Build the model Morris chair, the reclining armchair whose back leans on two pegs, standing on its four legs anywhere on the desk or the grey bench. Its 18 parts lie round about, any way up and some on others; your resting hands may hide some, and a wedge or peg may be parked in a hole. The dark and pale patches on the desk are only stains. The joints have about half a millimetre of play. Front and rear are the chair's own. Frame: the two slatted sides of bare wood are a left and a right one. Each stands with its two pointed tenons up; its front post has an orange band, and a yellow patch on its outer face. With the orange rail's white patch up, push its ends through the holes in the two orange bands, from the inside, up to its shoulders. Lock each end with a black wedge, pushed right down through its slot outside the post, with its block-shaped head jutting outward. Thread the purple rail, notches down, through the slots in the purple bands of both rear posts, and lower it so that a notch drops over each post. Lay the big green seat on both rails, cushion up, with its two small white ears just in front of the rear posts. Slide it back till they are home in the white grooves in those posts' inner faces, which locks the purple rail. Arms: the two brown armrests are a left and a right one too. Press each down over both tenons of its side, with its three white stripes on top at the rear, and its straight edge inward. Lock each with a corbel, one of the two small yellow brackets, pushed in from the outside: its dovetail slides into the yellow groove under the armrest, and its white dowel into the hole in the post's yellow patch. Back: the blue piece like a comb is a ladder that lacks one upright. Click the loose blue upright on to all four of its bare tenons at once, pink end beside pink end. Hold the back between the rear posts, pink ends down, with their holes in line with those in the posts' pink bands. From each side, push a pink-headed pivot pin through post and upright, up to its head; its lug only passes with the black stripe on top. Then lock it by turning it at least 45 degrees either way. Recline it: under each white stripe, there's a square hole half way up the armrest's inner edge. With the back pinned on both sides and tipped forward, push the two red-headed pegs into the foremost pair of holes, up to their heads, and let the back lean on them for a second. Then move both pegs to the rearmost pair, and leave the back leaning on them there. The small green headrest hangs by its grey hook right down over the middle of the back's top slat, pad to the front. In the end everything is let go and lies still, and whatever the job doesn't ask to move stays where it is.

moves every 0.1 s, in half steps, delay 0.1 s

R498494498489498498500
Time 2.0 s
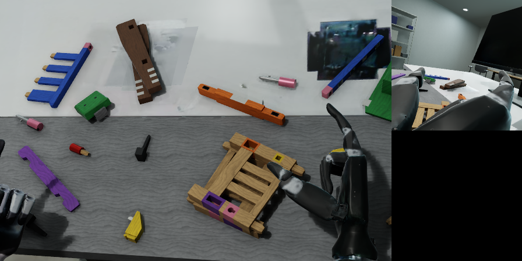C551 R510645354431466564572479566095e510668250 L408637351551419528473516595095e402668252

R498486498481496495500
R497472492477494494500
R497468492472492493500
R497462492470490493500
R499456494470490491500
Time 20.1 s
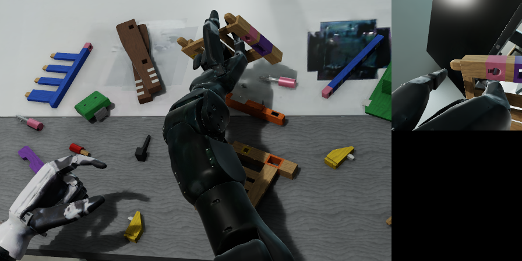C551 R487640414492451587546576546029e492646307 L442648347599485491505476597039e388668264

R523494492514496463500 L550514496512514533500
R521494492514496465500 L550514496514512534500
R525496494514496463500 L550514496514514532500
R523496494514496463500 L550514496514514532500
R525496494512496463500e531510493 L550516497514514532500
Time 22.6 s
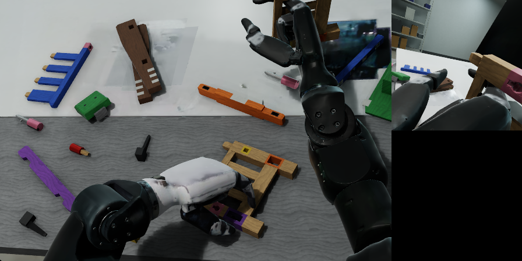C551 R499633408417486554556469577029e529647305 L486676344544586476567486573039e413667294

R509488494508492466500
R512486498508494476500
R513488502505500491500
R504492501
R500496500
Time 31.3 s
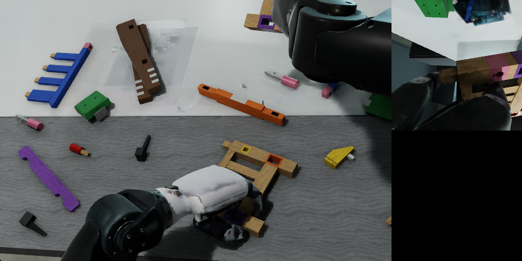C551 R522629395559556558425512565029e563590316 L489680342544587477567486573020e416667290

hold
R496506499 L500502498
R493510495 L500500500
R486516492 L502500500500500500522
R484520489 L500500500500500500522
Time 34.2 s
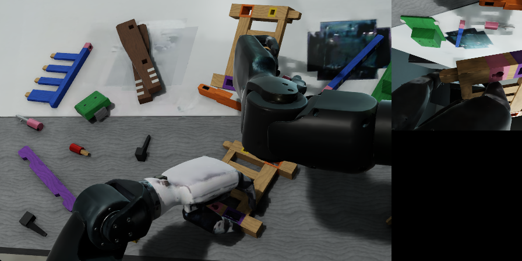C551 R506647384559556558425513565030e554610318 L487675343545586476567485572030e415667293

L513498471492510489500e493502493
L518496462490512488500e490504491
L518496452487514484500e487504486
L520492442484516480500e483506483
L519490436482518477500e481506481
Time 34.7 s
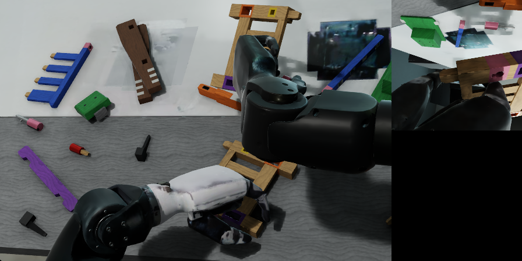C551 R506647384559556558425513565030e554610318 L492671335553577464572482567030e413667292

L518484430480518475500e480506479
L514480429477518473500e478506477
L512472425475518470500e476506476
L506466426472516468500e475506474
L500462427468516467500e475506472
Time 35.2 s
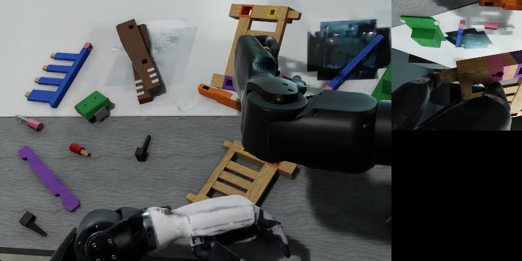C551 R506647384559556558425513565030e554610318 L497663318563552442576474559030e408668288

L496456430464516468500e475504472
L491452435462514468500e475504470
L484448442460512466500e473504470
L477446451458510467500e472502468
L473448462456508469500e472502468
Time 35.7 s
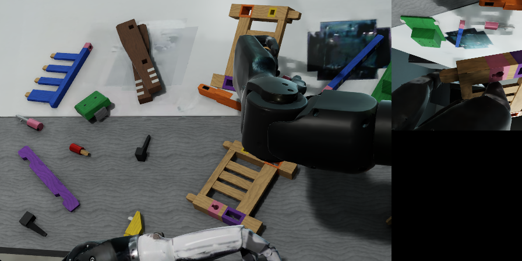C551 R506647384559556558425513565030e554610318 L495647302564507423574468559030e402669282

L471446473452506470500e472500468
L468450481453504472500e472500468
L466456490453504474500e475500470
L465462498451504476500e475498470
L467468508452502478500e477498471
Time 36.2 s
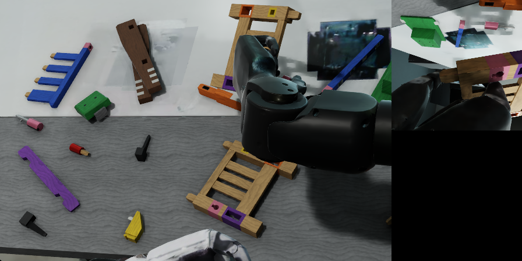C551 R506647384559556558425513565030e554610318 L488632298555458428569475568030e396669276

L467476512452502480500e477498471
L468482516454500481500e479496473
L470490517457500485500e479496473
L473496519459500487500e482496477
L477500518462500490500e484496478
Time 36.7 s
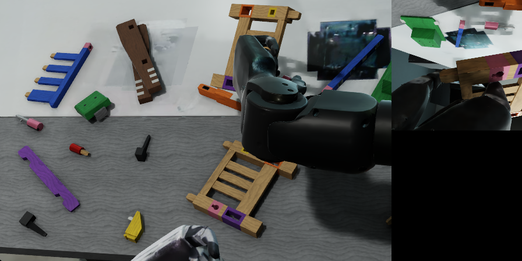C551 R506647384559556558425513565030e554610318 L479624303543423452567491574030e391669270

L481504518466500492500e486496480
L484506513472502493500e489496484
L488508510477502496500e492498487
L491508508483500497500e492498489
L494506503489500498500e495498493
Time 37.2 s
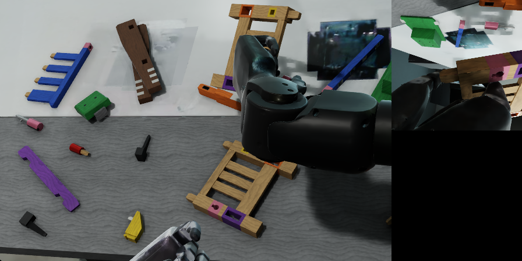C551 R506647384559556558425513565030e554610318 L475624308537411473567505574030e388668267

Le499500494
hold
hold
hold
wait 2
L501500506498498500500e502500500
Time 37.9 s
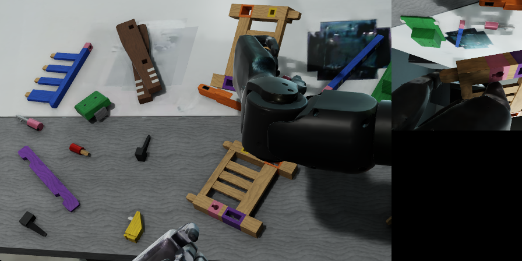C551 R506647384559556558425513565030e554610318 L474624308536410476567507574030e388668266

L502502524491496497500e507502507
L502504548483494495500e513504516
L504508572475490494500e520506523
L506508592468488493500e528506534
L508514606464488492500e533506539
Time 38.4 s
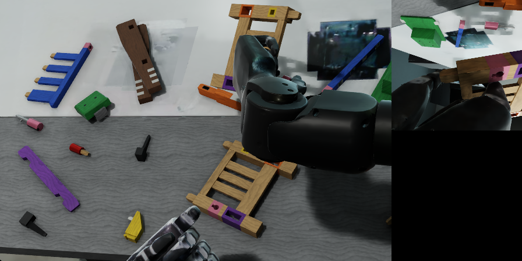C551 R506647384559556558425513565030e554610318 L474627319534406494564518575030e390669269

L510520616460488489500e538506546
L513526622453488488500e543504549
L516534619450492490500e545502549
L520538614447494489500e545500551
L524542605447496489500e547496551
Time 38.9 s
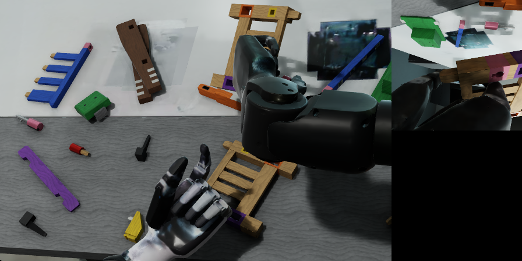C551 R506647384559556558425513565030e554610318 L476636349524411539560545566030e399669278

L532544592449500488500e547494551
L536544579449502488500e545492549
L540540566453506488500e544490545
L541534552458508489500e541490540
L539528540464508490500e536490534
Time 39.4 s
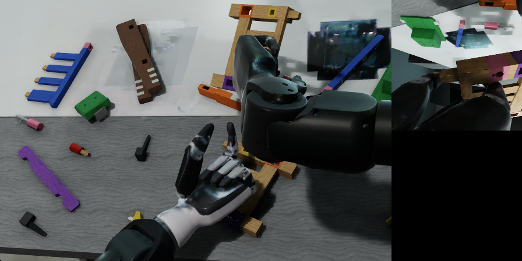C551 R506647384559556558425513565030e554610318 L483651370518438576567565537031e409668288

L537518526472506491500e529490529
L529510517479506494500e522492523
L520504511487504498500e515494516
L510496509e508496509
L503494506
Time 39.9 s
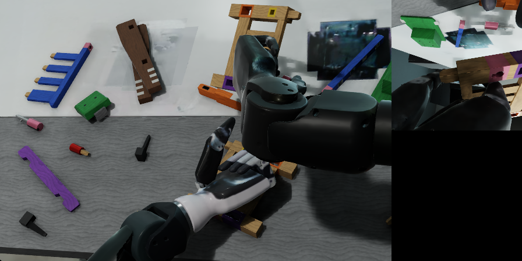C551 R506647384559556558425513565030e554610318 L490656374519454587572567520031e414667293

L501496504
L500496502
L500496502
L500496502
L500498502
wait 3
L505490515502500498500
L509482531
L509480529
L507482519
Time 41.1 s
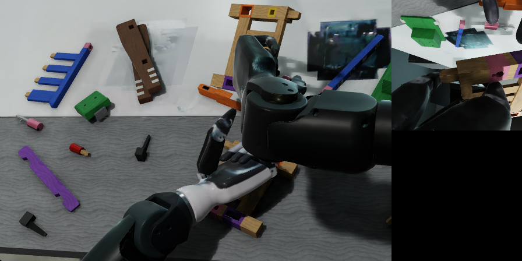C551 R506647384559556558425513565030e554610318 L490655378518454587572567520031e415666296

L504490513
L504492511
L504494510e513498502
L503496506e511500496
hold
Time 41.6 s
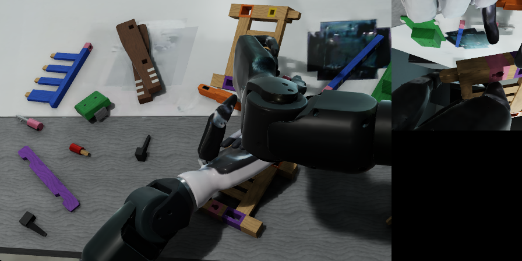C551 R506647384559556558425513565030e554610318 L491652381518454587572566520031e417665299

hold
hold
hold
L499498506
L498494514
